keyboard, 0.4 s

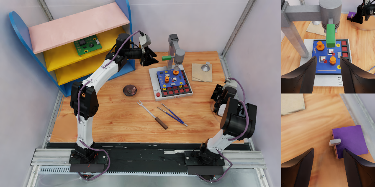R 456 916 543, 34 45 82, 92 1 -39, 54. L 53 676 635, 97 17 17, 17 1 -99, 42. Camera 966, -3 85 52, 100 4 0

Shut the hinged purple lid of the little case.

R> d2 r7 w9 i1 l1 L> d4 f1
